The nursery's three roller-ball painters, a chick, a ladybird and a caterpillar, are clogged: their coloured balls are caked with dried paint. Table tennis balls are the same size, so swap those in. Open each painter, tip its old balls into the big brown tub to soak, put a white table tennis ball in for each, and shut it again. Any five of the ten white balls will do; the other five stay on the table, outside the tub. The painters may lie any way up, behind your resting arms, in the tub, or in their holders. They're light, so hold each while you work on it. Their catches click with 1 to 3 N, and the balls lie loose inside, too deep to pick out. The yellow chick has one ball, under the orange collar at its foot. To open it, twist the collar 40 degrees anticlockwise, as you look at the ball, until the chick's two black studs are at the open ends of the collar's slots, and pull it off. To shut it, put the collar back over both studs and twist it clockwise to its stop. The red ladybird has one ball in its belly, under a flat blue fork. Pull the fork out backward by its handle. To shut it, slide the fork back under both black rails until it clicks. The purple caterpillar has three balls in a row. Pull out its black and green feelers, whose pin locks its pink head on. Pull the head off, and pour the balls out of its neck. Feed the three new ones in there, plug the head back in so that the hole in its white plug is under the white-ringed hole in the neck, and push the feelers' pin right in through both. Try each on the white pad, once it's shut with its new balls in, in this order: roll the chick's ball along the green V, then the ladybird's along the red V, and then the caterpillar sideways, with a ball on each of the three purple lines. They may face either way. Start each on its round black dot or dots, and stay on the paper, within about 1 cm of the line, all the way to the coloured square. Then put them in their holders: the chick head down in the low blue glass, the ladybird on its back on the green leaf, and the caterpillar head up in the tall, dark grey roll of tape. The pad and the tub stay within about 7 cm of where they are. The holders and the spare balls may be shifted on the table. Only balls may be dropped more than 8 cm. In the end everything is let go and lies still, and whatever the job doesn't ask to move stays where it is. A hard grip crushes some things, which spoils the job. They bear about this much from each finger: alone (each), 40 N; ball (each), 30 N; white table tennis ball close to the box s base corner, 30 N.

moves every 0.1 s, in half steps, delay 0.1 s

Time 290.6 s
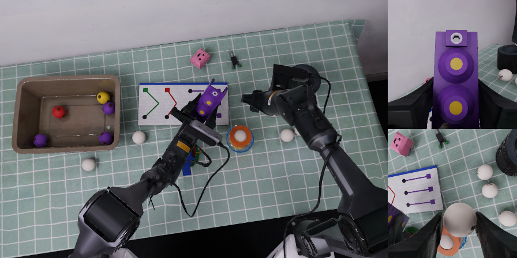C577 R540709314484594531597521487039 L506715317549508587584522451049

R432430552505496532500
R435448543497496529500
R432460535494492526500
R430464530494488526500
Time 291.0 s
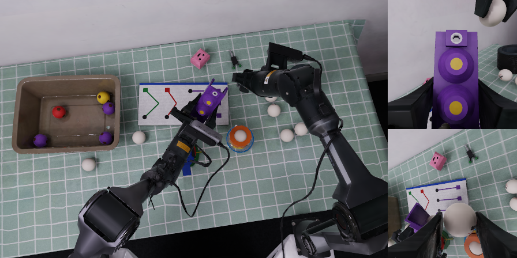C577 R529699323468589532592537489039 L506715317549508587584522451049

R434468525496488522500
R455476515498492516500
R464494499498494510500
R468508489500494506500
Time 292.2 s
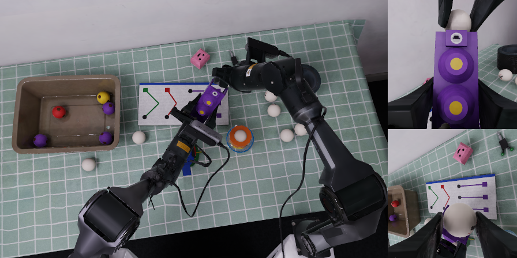C577 R516703324457586527588546493039 L506715317549508587584522451049

R490504494
R493496497
R494490500
R494488500
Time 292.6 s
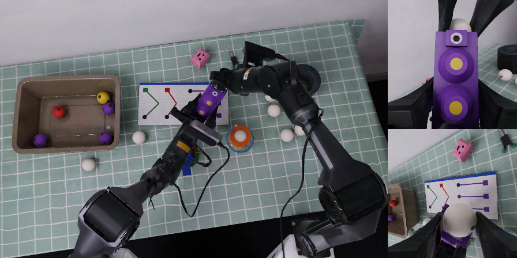C577 R516705323457586526589546493039 L506715317549508587584522451049

R494488500
R496488500
R496490500
R498492499
R498494499
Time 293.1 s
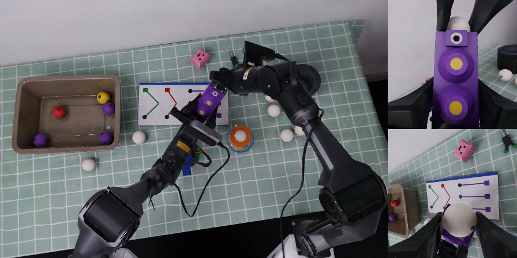C577 R515704323456586527588547493039 L506715317549508587584522451049

hold
hold
hold
hold
R500500500500500500518
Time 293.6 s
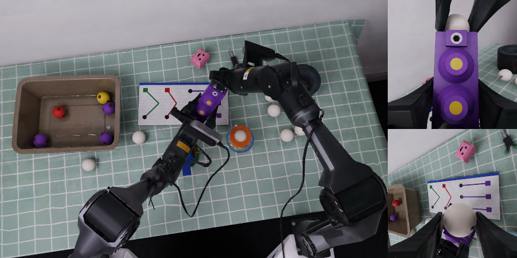C577 R515703323456585527588547494039 L506715317549508587584522451049

R500500500500500500518
R500500500500500500510
hold
hold
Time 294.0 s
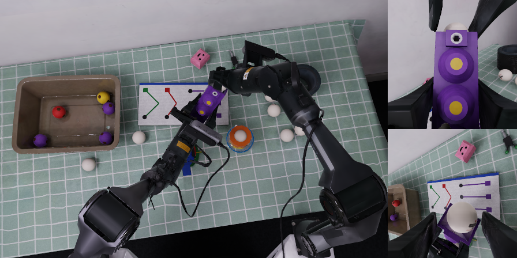C577 R515703323456585527588547494056 L506715317549508587584522451049

hold
R515478512
R527456524
R552462521499502491500
R578486514498506484500
R569508504495504481500
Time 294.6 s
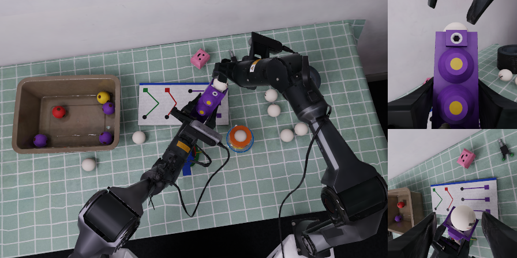C577 R520697326457586529588547492056 L506715317549508587584522451049

R569526493496504479500
R568542482497504475500
R574556476496504473500
R560546485498504478500
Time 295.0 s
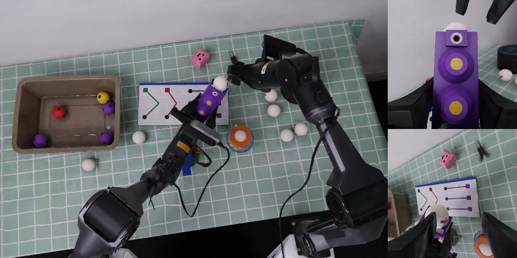C577 R530702323468591527593536489056 L506715317549508587584522451049

R559544487499506480500
R564546485500506478500
R573554479499508476500
R559542487499506480500
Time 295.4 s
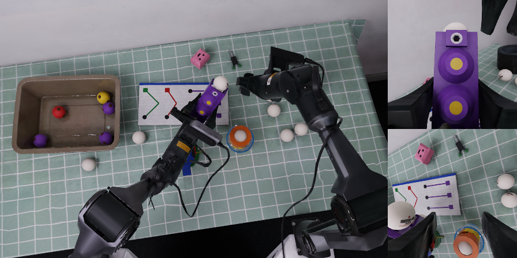C577 R539710319478594526596526486056 L506715317549508587584522451049

R559542487500506478500
R562546484501506477500
R571556479500508474500
R557544486499506480500
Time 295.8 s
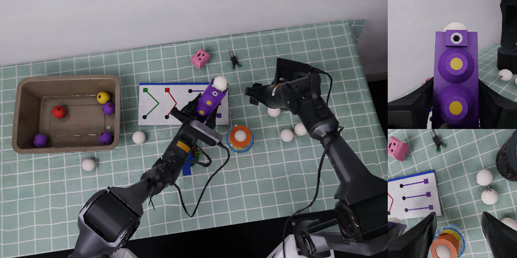C577 R547718315490596526598515484056 L506715317549508587584522451049

R554548489500504483500
R552552493500504483500
R551556490500504483500
R546548492500504485500
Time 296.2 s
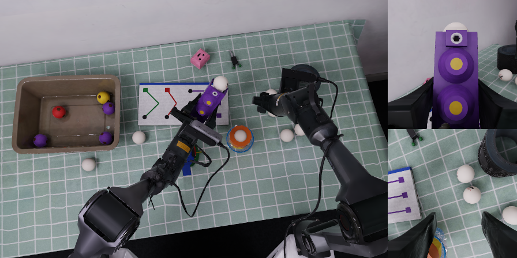C577 R555725312498597526598507481056 L506715317549508587584522451049

R532546500500502489500
R521544506499500493500
R516542509
R514536508
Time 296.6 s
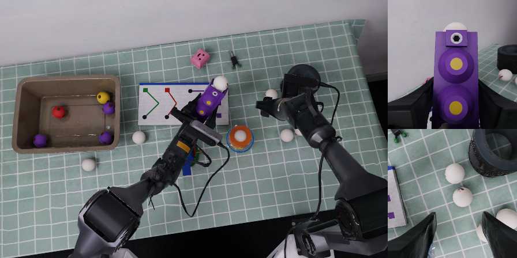C577 R557731313501596526598504481056 L506715317549508587584522451049

R513532505
R513530505
R513530505
R514530503
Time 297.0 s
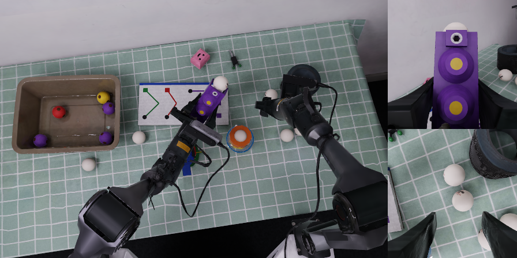C577 R558734314501596526598504481056 L506715317549508587584522451049

R512526503
R513520501
R511516500
R512514498
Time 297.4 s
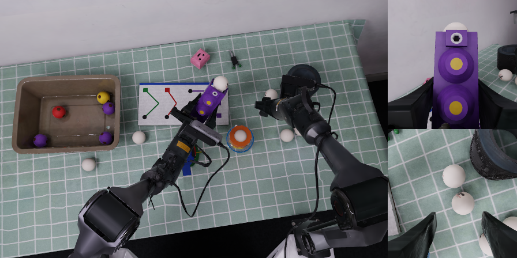C577 R558736314501596526598504481056 L506715317549508587584522451049

R512514498
R512512498
R512512498
R510510497
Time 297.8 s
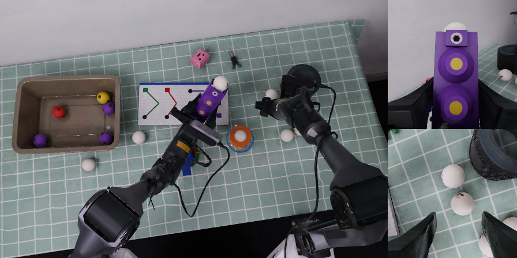C577 R558737314502597526598503481056 L506715317549508587584522451049

R505506498
R503502499
hold
hold
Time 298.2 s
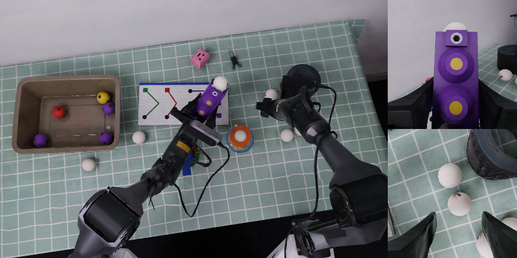C577 R559738314503597525598502481056 L506715317549508587584522451049

R501514503
R501528507
R503536510
R502534512
R500528511
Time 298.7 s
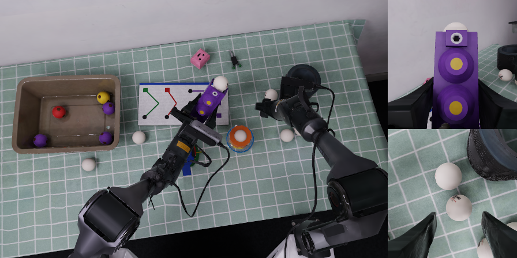C577 R560743315503597525598502481056 L506715317549508587584522451049

R500516506
R500512504
R500512504
R500516506
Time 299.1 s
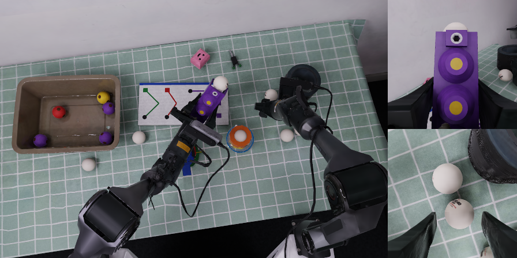C577 R560745316503597525598502481056 L506715317549508587584522451049

R500518506
R500518504
R501510503
R499504502
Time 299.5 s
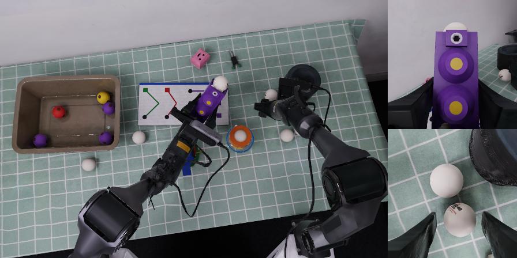C577 R560748316503597525598502481056 L506715317549508587584522451049

hold
hold
R499500502501500498495
R500500500500500500495
R498500499500500500492
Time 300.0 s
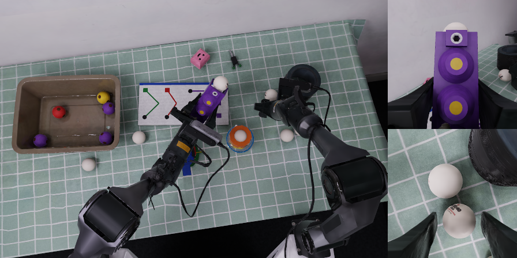C577 R560749317504597525598501480052 L506715317549508587584522451049

R497498501500500500492
R498500499500500500492
R498498499500500500492
R498500499500500500492
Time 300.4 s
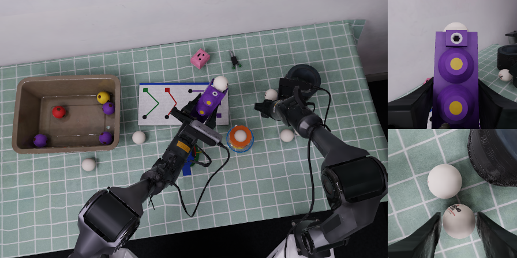C577 R560749317504597525598501480040 L506715317549508587584522451049

R498500499500500500492
R500474500500500500492
R500450500500500500495
R491420505501498503506
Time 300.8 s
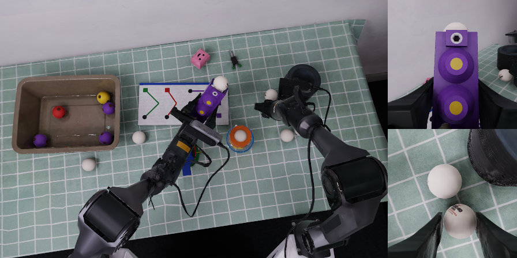C577 R561747316504597525598501480039 L506715317549508587584522451049

R482398512
R459388522500494511500
R440386526497490518500
R418392521492488525500
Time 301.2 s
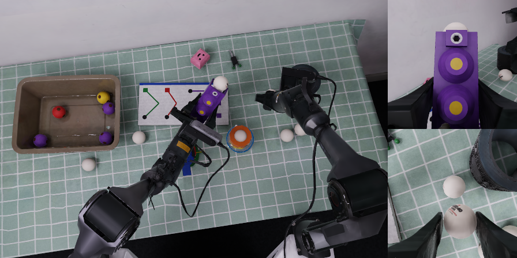C577 R556731321500597525598505482039 L506715317549508587584522451049

R404398514490486530500
R392408502488490536500
R386422495484492539500
R388422501489494539500
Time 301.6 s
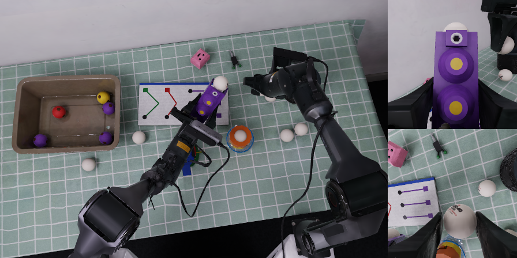C577 R540715324481596520597522486039 L506715317549508587584522451049

R396414508498494538500
R409404513510494534500
R419400513517496533500
R433438501516496524500
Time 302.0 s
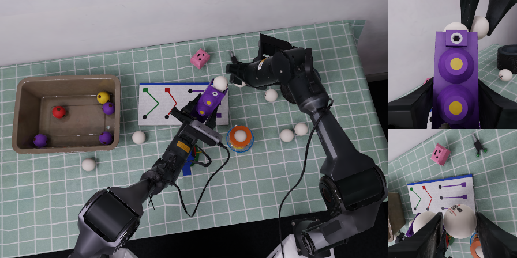C577 R525702326463590522591540490039 L506715317549508587584522451049

R448470490513498516500
R459490488511500511500
R472502489506500507500
R480504490504500506500
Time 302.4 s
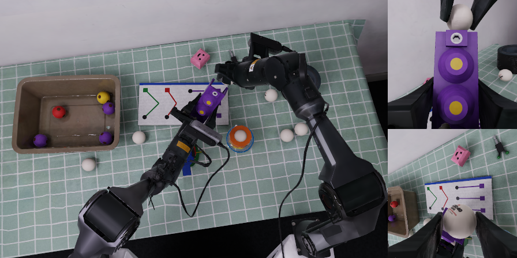C577 R518701325458587526589545493039 L506715317549508587584522451049

R486502492504500506500
R486500492502500505500
R486498492
R486498492
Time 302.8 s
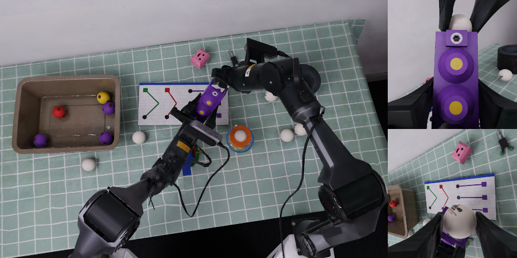C577 R516704324458587526589546493039 L506715317549508587584522451049

R488498493
R491492494
R494490498
R494488498
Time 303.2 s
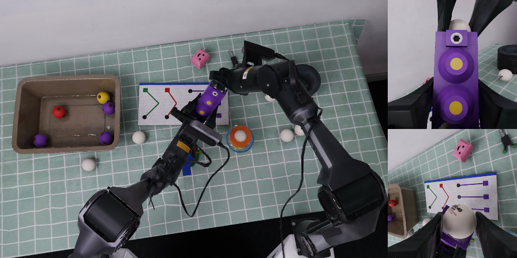C577 R515705323457587526589546493039 L506715317549508587584522451049

R494488498
R494488498
R496490499
R498492499
hold
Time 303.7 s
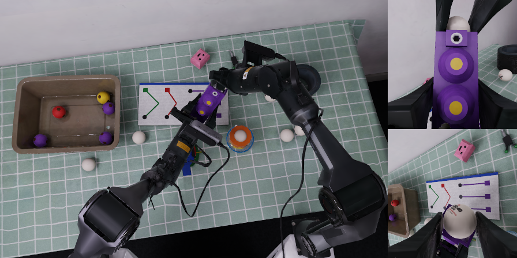C577 R515704323456586527588547493039 L506715317549508587584522451049

hold
hold
hold
R500500500500500500518
R500500500500500500518
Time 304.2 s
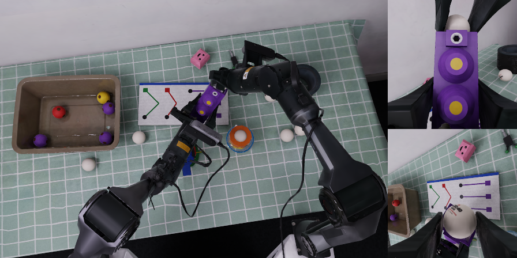C577 R515703323456586527588547493046 L506715317549508587584522451049

R500500500500500500510
hold
hold
hold
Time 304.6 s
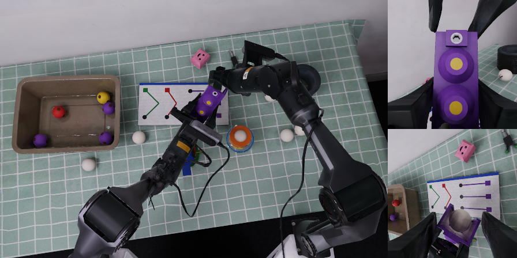C577 R515703323456586527588547493056 L506715317549508587584522451049

R513478511
R526458521
R524454542508492501500 L488500502501496507490
R524466559514486503500 L476500501504492512490
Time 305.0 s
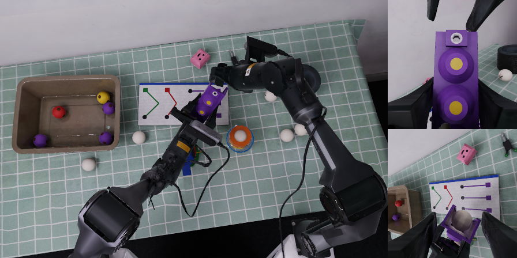C577 R517697326455584529587549495056 L506715317548507587584522451049

R509508568523476503500 L462502502505488519490
R500540569528472500500 L454508501504486523490
R495540550522480500500 L466508499502490518490
R497552544523480496500 L463510500501490520490
